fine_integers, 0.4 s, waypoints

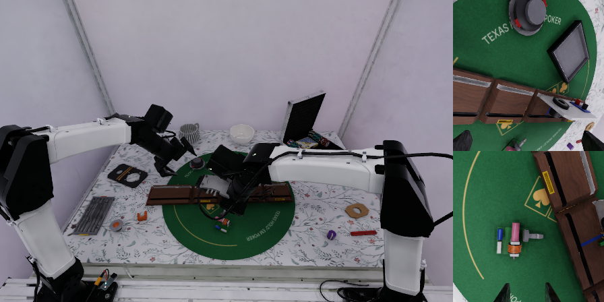R 218 -1 114, 25 23 -94, 93 -32 18, 31. L 373 162 137, 30 -47 -83, 45 -70 55, 94. Camera -167 -1 655, 76 2 -65, 2 -100 0
21803,-89,11404,-24674,-18153,-5350,3053,37286,16198,13700,24673,7264,2132,9438

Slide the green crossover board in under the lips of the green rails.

20678,264,6930,-26477,-18376,-6312,3052,37285,16197,13703,24684,7260,2154,9457
